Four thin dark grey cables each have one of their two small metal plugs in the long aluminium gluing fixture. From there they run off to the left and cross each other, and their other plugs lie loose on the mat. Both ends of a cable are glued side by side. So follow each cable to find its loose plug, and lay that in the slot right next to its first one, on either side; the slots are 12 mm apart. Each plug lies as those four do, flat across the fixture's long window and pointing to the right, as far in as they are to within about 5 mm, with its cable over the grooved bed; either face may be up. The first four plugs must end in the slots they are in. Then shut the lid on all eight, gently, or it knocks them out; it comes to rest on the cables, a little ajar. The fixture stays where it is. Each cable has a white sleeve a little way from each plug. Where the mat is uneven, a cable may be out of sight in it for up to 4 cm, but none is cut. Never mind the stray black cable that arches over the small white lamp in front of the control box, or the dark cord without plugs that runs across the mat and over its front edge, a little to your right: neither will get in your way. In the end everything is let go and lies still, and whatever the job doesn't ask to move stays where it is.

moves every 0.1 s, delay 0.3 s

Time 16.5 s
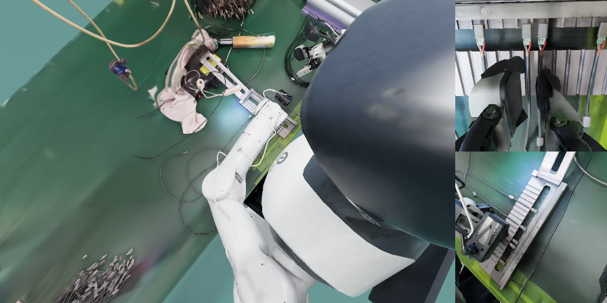C580 R559678374417554486508537592121e651645316 L547724333520595525577500437008e492650250

L462492445500487500500
L465491445500487499500
L464494445500487499505
L464498444500487500505
L464502444499487500514
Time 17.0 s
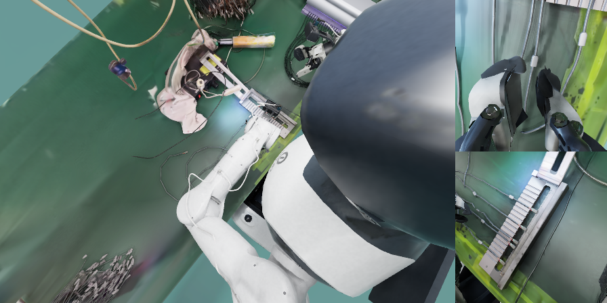C580 R559678374417554486508537592121e651645316 L530715309514594530590501456009e474651228

L465505443499487499512
L464507444500486500517
L465509444500486500512e491481434
L472511453499489499513
L477512461499492500508
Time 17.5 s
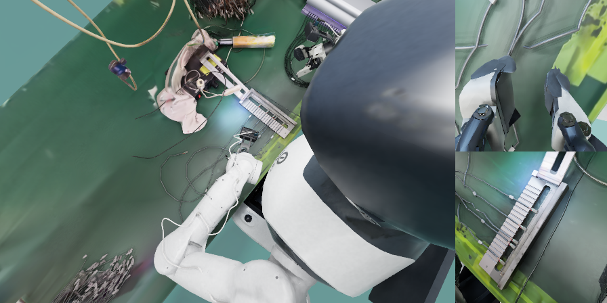C580 R559678374417554486508537592121e651645316 L513716284506594533597501477027e465648202

L489512479499496500500
L498512492
L500507500
L500503499
hold
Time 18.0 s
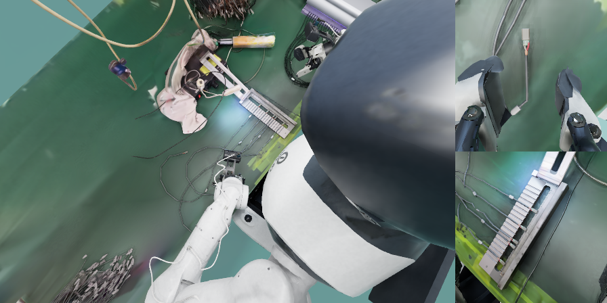C580 R559678374417554486508537592121e651645316 L504722269503595532599501489040e464642182

hold
L499505497500500500492
L498510495500500500492
L496517490500500500479
L495522488500500500483
L496519490499499500490
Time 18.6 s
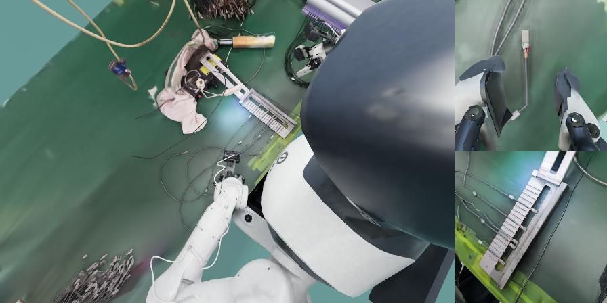C580 R559678374417554486508537592121e651645316 L503724268503594533599501488034e465643182

L498514495
L500509499
L501507499
L501504499500500500493
L500503499500500500493
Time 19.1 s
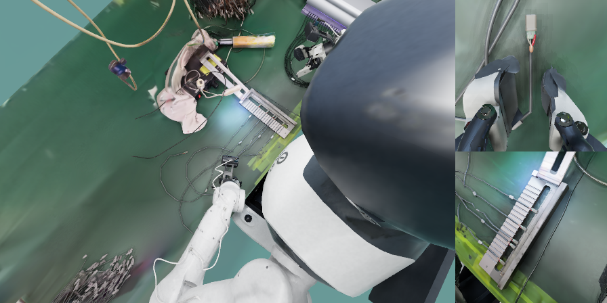C580 R559678374417554486508537592121e651645316 L502732265503594533599501489017e466644180

L500502500500500500486
L500502499499500500490
hold
hold
hold
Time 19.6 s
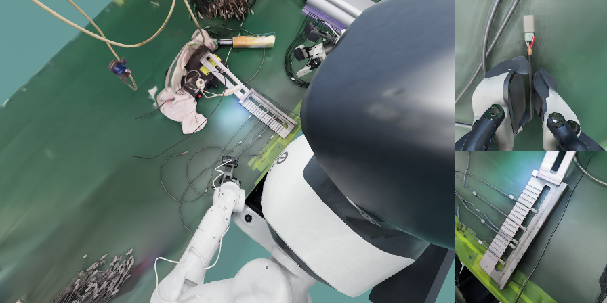C580 R559678374417554486508537592121e651645316 L502733265502594533599501489002e466644180

hold
L501495499
L501490499
L499482500
L498477500
L498481501
L499487502
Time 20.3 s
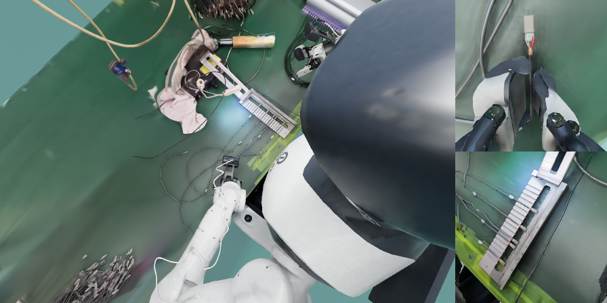C580 R559678374417554486508537592121e651645316 L503728264503595532599501489002e465643180

L499493501
L499497501
hold
hold
hold
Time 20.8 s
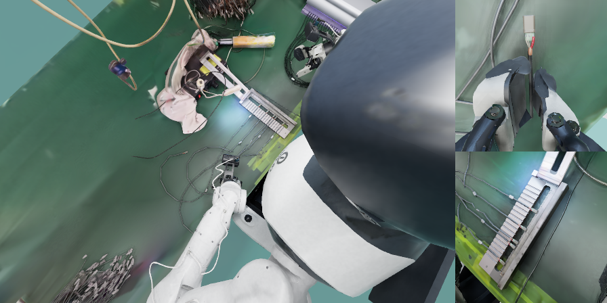C580 R559678374417554486508537592121e651645316 L503724265503595532599501489002e464642180

hold
L505498505500502500499
L511497511500505500499
L522493524501511500499
L530490533500515500499
L535489540501516500499
L537490541501517500499
L538495541500518500499
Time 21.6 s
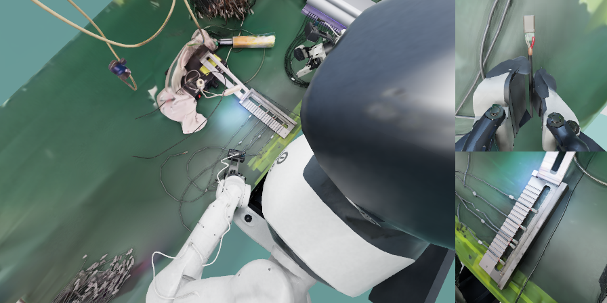C580 R559678374417554486508537592121e651645316 L510721273507595531597501476002e464645190

L537499542500518500499
L537504542500518500499
L536507541501518500499
L534507539500514500499
L533507537500509500499
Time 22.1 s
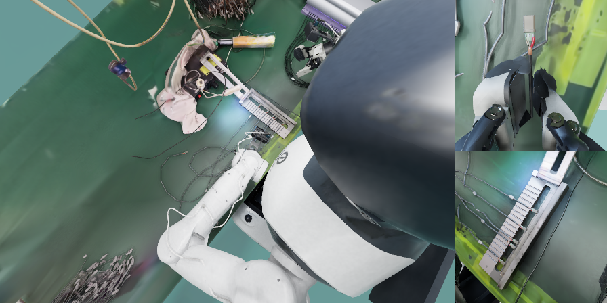C580 R559678374417554486508537592121e651645316 L531719297519594527582500443002e470651219

L530506536500504501499
L529506533
L530506532
L530507531
L523509524
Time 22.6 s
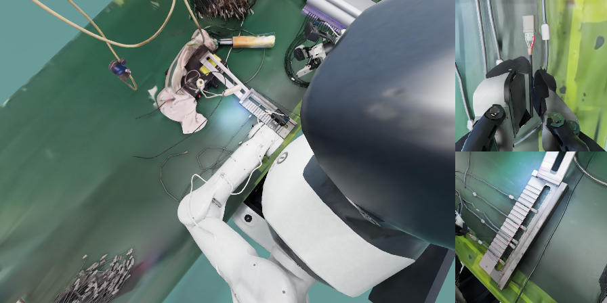C580 R559678374417554486508537592121e651645316 L545722314521594525576501435002e481652238

L516511516
L509510509
L506507505
L503504502
L502502500
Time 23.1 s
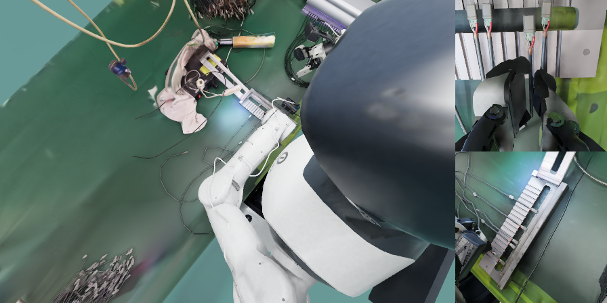C580 R559678374417554486508537592121e651645316 L555726325521595525576501435002e493653249

hold
hold
L501504500
L501507500500501500499
L501506500
L501504500
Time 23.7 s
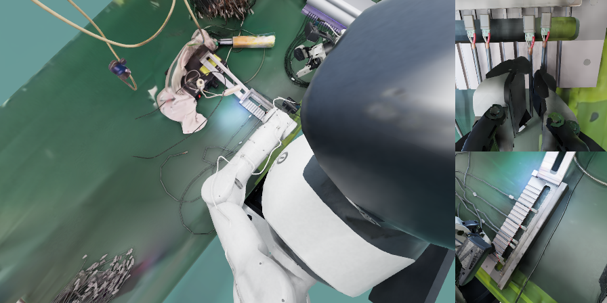C580 R559678374417554486508537592121e651645316 L555728326521595525575501434002e495653250

L501502500500501500514
L500501499500501500508
hold
hold
hold
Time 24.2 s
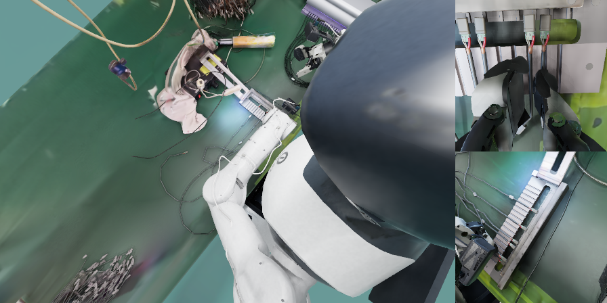C580 R559678374417554486508537592121e651645316 L556729325521595525575501434010e496653250

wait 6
L500493500
L500485500
L494472492500497500500
L487464483500494500500
L474474464501490499500
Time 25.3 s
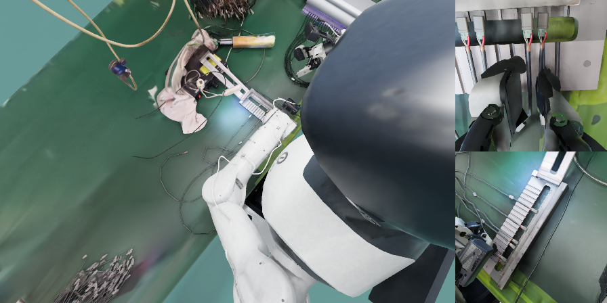C580 R559678374417554486508537592121e651645316 L556726325521595524574501433008e493653247

L463486449501486499500
L458494439499484500500
L462493439500485499500
L461495439500485499500
L460496439499484499500e469486436
